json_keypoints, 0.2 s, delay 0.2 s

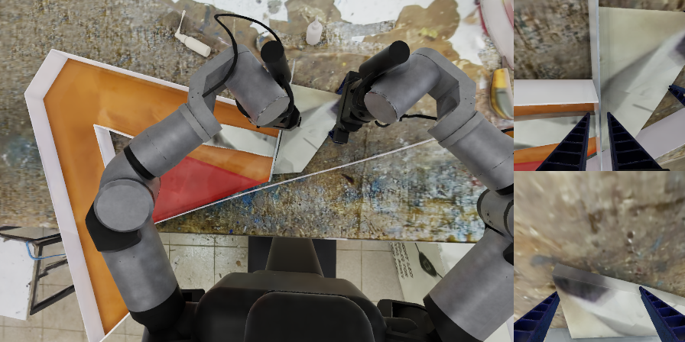R 456 -118 17, 3 19 -98, -98 19 0, 102. L 418 23 57, -4 -16 -99, -19 -97 16, 25. Camera 302 -1 782, 0 11 -99, 1 -99 -11
{"right": {"points": [451.9, -140.4, 135.3, 515.6, -129.7, 17.2, 395.7, -106.6, 17.7]}, "left": {"points": [422.3, 41.6, 175.9, 413.4, 1.4, 61.0, 422.0, 44.5, 53.9]}}

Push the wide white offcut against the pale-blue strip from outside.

{"right": {"points": [457.0, -178.6, 181.7, 520.4, -168.1, 63.8, 402.2, -144.5, 64.0]}, "left": {"points": [424.7, 54.6, 257.6, 416.3, 11.6, 143.1, 426.0, 60.0, 135.1]}}
